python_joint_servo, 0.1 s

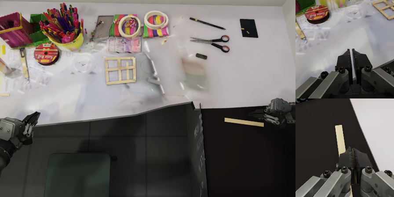R joints -11 31 -30 50 24 7 -76, 519 -416 58, 16 54 -82, 96 -28 0, 6. L joints -7 -7 76 -114 -82 1 -18, 505 311 121, 76 -20 -62, -26 -97 0, 3. Camera 322 -13 854, 31 -4 -95, -1 -100 4
right.servo_j([-0.184, 0.534, -0.516, 0.867, 0.419, 0.114, -1.331])
right.gripper.move(0.006)
left.servo_j([-0.115, -0.129, 1.330, -1.989, -1.433, 0.012, -0.312])
left.gripper.move(0.003)

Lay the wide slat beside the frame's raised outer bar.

right.servo_j([-0.147, 0.556, -0.525, 0.790, 0.394, 0.198, -1.403])
right.gripper.move(0.032)
